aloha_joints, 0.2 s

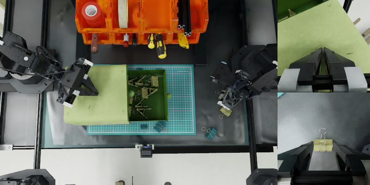R joints 46 -22 64 -14 46 88, -101 -324 45, 10 14 -98, 84 -54 1, 34. L joints -25 -33 43 1 32 -2, -137 165 237, -30 -68 -67, -91 41 0, 0. Camera -275 24 1008, 18 0 -98, -1 -100 0
[-0.430, -0.574, 0.753, 0.018, 0.563, -0.032, 0.00, 0.801, -0.377, 1.112, -0.239, 0.810, 1.542, 0.60]

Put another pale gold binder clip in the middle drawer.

[-0.429, -0.566, 0.763, 0.013, 0.578, -0.029, 0.00, 0.775, -0.344, 1.129, -0.244, 0.750, 1.524, 0.04]
